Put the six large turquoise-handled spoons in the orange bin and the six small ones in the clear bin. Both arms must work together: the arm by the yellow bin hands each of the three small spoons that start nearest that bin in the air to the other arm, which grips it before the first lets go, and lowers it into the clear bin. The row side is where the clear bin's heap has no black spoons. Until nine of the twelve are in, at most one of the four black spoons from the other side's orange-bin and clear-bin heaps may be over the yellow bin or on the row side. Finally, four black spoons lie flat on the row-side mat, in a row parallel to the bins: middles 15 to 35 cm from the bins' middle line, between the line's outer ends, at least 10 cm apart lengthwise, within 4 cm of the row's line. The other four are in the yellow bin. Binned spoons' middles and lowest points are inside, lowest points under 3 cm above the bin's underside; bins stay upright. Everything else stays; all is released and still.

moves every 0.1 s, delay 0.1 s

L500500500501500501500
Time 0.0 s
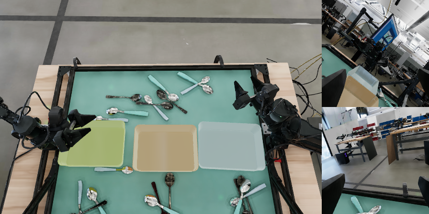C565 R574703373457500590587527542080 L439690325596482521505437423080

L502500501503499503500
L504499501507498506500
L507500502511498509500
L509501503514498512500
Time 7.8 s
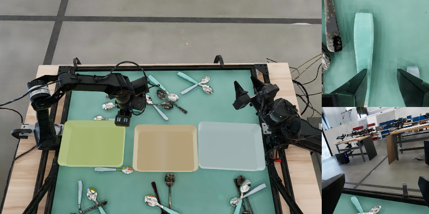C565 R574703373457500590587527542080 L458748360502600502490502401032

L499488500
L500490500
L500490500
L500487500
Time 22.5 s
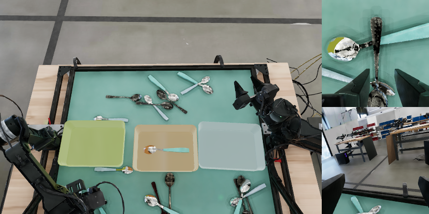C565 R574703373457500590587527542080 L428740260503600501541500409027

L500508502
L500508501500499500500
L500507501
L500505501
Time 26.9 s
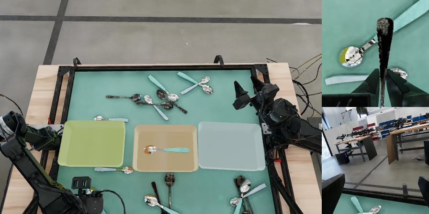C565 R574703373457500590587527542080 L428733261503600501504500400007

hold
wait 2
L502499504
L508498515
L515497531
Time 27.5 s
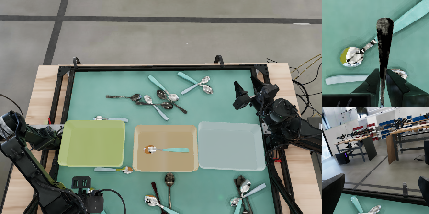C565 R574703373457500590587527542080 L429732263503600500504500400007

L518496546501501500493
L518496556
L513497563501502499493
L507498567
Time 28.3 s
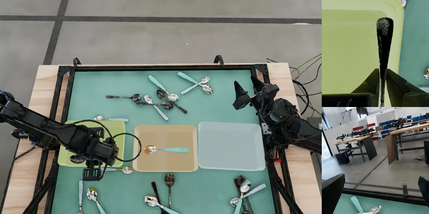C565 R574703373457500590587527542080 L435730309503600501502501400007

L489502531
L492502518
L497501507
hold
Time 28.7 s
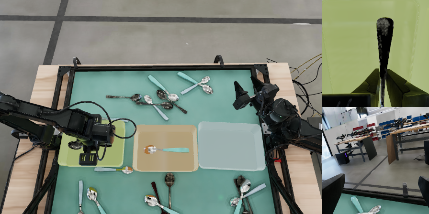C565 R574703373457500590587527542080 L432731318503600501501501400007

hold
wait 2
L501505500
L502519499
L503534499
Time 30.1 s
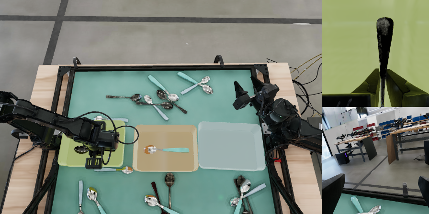C565 R574703373457500590587527542080 L432749318503600501500501400007

hold
L500500500500500500519
L500500500500500500519
L500500500500500500515
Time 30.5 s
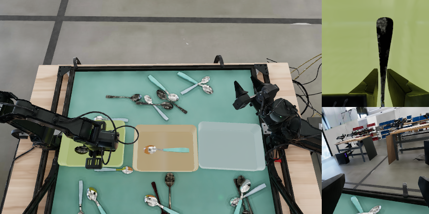C565 R574703373457500590587527542080 L432749318503600501500501400023

hold
hold
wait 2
L500495500
L500489500
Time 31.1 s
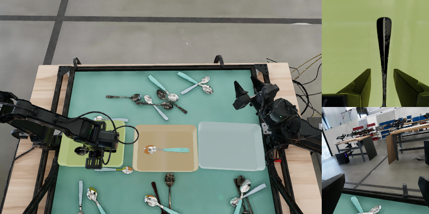C565 R574703373457500590587527542080 L432748317504600501500501400025

L500486500
L499486501
L499486501
L500486500
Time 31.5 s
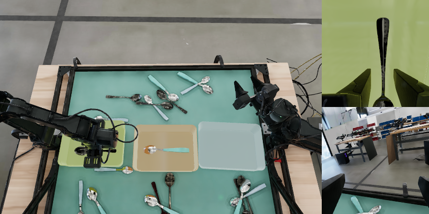C565 R574703373457500590587527542080 L432742318503600501500501400025

L500486500
L499486500
L499486500
L499486500
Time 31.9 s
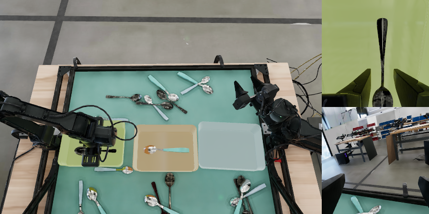C565 R574703373457500590587527542080 L432737318503600501500501400025

L500486500
L500485500
L500485500
L499486500
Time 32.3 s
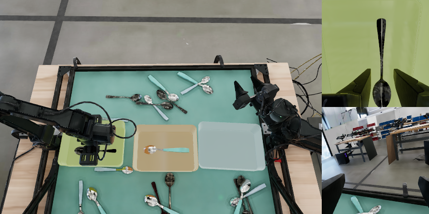C565 R574703373457500590587527542080 L432731318503600501500501400025

L500492500
L500497500
hold
hold
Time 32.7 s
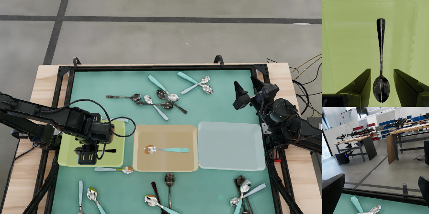C565 R574703373457500590587527542080 L432729318503600501500501400025

hold
L503500495500503500500
L513500481500511499500
L523500462500522498500
L529502442499531497500
L527505424498536496500
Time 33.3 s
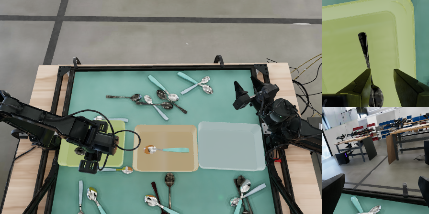C565 R574703373457500590587527542080 L440729304506600500474501403025

L519508412498539495500
L507511408498538496500
L496513414498534497500
L489512431498527498500
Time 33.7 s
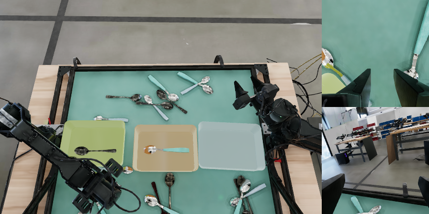C565 R574703373457500590587527542080 L444733268509599493429501430025

L490508457499517498500
L495504483500507499500
L499501497
hold
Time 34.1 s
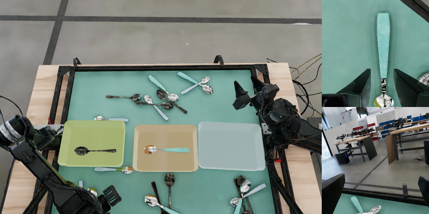C565 R574703373457500590587527542080 L441736257509599490419502441025

hold
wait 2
L498506500500499500510
L497511499500499500510
L498509499500500500506
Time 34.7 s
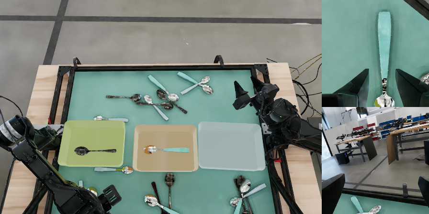C565 R574703373457500590587527542080 L441738257509599490420502440034

L499508500
L499509500
L499509500
L499507499
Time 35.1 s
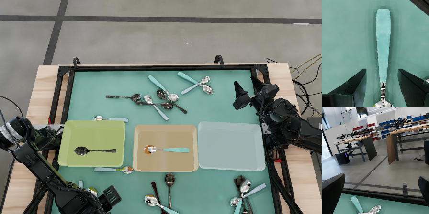C565 R574703373457500590587527542080 L440741257509599490420502441034

L499507499
L499507500
L500505500
L499505500
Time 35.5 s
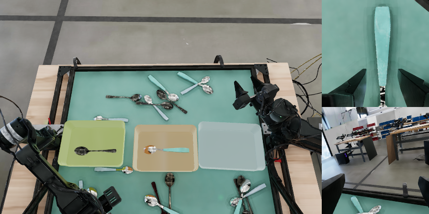C565 R574703373457500590587527542080 L440743257509599490419502441034

L500504500
L500505500
L500505500500499500500
L500503500
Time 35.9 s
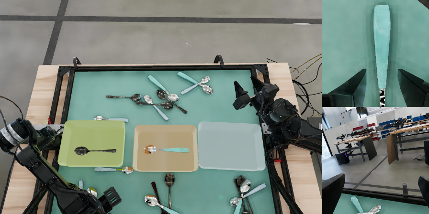C565 R574703373457500590587527542080 L440745257509599490420502441034

L500503501
L500503500
L499505500
L500505500
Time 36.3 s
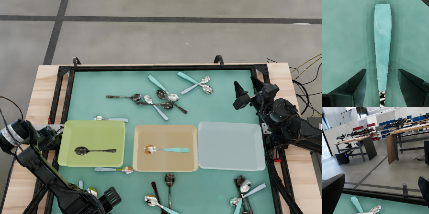C565 R574703373457500590587527542080 L440746257509599490420502440034

L500504500
L501504499
L500504500
L500504500
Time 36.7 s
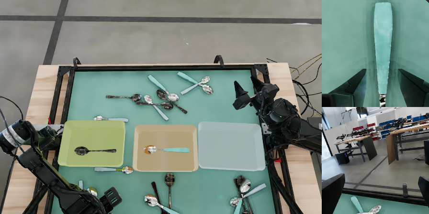C565 R574703373457500590587527542080 L440748257509599490420502440034

L500504500
L500503500
L500502500
hold
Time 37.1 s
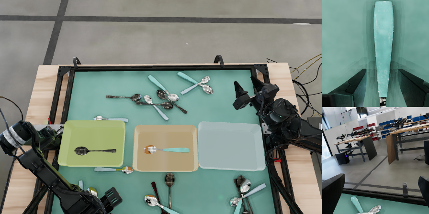C565 R574703373457500590587527542080 L440749257509599490420502440034

hold
hold
L500501500500500500465
L499501501500500500465
L500500500500500500479
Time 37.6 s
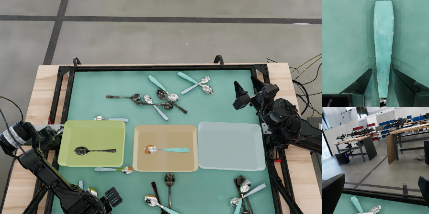C565 R574703373457500590587527542080 L440749257509599490420502440013

L500500500500500500487
L500500500500500500487
L500500500500500500487
L500494500
L500489500
L501485500
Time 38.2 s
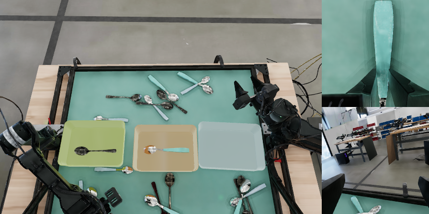C565 R574703373457500590587527542080 L440747257509599491420502440013

L500485500
L500486500
L500486500
L500485500
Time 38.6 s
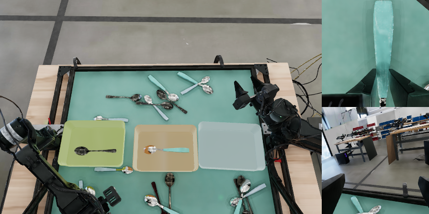C565 R574703373457500590587527542080 L440742257509599491420502440013

L500485500
L500491500
L500496500
hold
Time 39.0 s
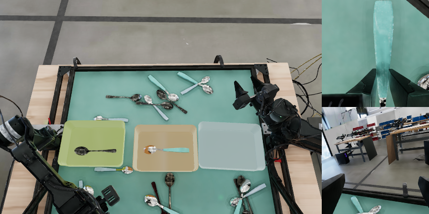C565 R574703373457500590587527542080 L439738257509599491420502440013

hold
L504499500500499500490
L515496501499495501490
L529492504498489502490
L542489508497484502490
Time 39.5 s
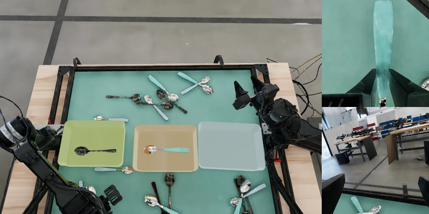C565 R574703373457500590587527542080 L445737258509599490424500435013

L552488514496481503490
L560486522495478503490
L565486531494476503490
L566487540494475503490
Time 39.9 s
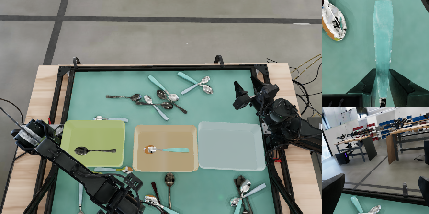C565 R574703373457500590587527542080 L468732266508599487447493415013

L563488547494475503490
L557489553494475503500
L549491555494477502500
L540493553495480501500
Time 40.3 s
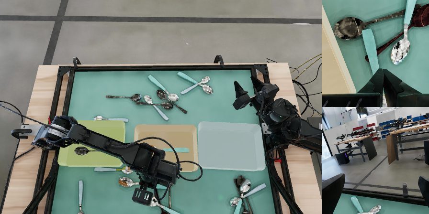C565 R574703373457500590587527542080 L492728287510598482480484403000

L500500500500500500500
L500500500500500500500
L504500503
L510497515499496499500
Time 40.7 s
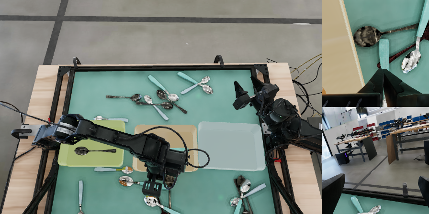C565 R574703373457500590587527542080 L495728293511598481487482402000

hold
L499500497
hold
hold
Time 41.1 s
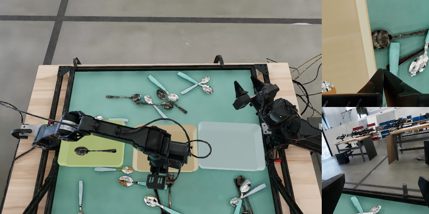C565 R574703373457500590587527542080 L495728293511598481486483402000

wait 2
L489507492505499503500
L464520478518498507500
L444527470528498507500
L451520478525499503500
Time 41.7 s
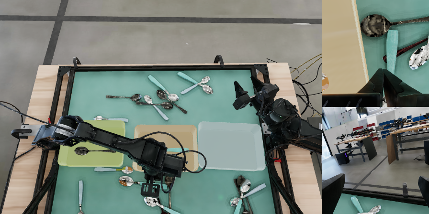C565 R574703373457500590587527542080 L483734285505600503487503401000

L477507492512500500500
L496501500
hold
hold
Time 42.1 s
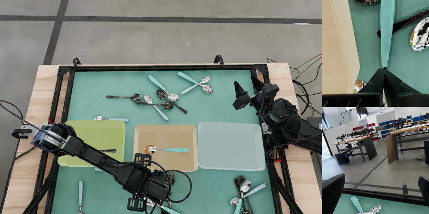C565 R574703373457500590587527542080 L477735284505599513488514402000

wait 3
L501505500500500500533
L501509500500501500533
L501508500500501500524
L501508500500501500505
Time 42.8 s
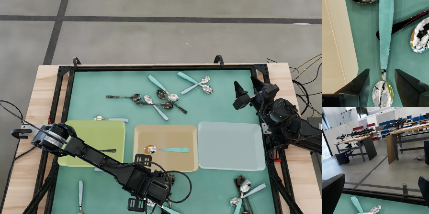C565 R574703373457500590587527542080 L477738283505599513487514402032

L501508500
L500508501
L500508500
L500507500
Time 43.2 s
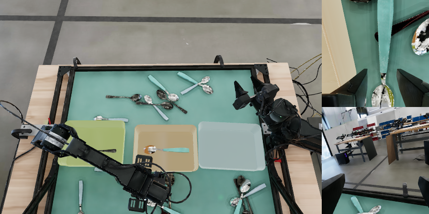C565 R574703373457500590587527542080 L477741283505599513487513402032

L501507500500501500500
L500505500
L500504500
L500504500
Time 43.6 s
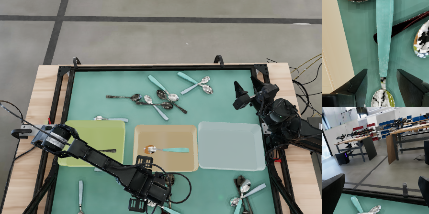C565 R574703373457500590587527542080 L478743283505599513486513402032

L500506500500501500500
L500506500
L500503500
L500502500
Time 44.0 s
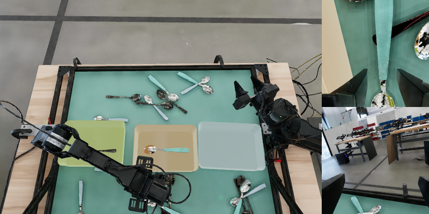C565 R574703373457500590587527542080 L478745283505599513485513402032

L500503500
L500504500
L500505500
L499505500
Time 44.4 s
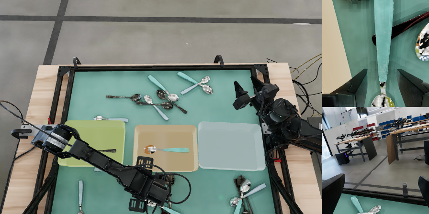C565 R574703373457500590587527542080 L478746283506599513485513402032

L500504500
L500504501
L500504501
L500504500
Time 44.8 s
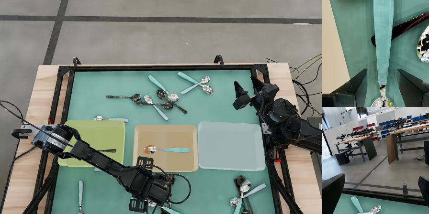C565 R574703373457500590587527542080 L478747283506599513485513402032

L500504500
L500502500
hold
hold
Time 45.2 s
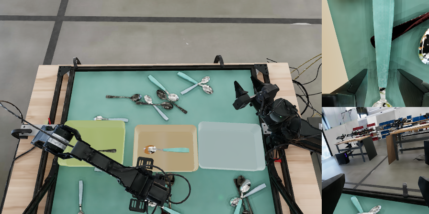C565 R574703373457500590587527542080 L478748283505599513485513402032

hold
L501500500500500500468
L501500500500500500468
L500500500500500500481
hold
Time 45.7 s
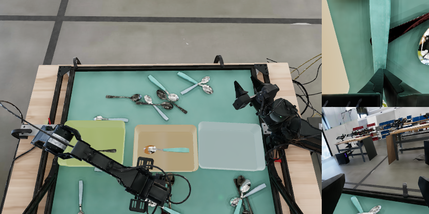C565 R574703373457500590587527542080 L478748283505599513485513402000

hold
hold
L500494500
L499489500
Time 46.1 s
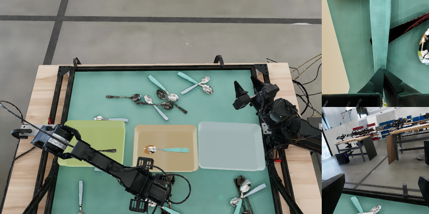C565 R574703373457500590587527542080 L478748283506599512485513402000

L500486500
L500485500
L500486500
L500486500
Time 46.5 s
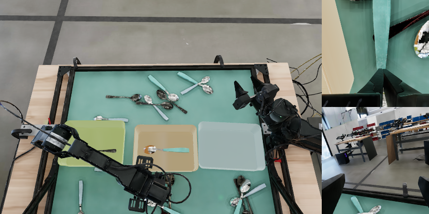C565 R574703373457500590587527542080 L477742283505599513485513402000

L500486500
L500486500
L500485500
L500486500
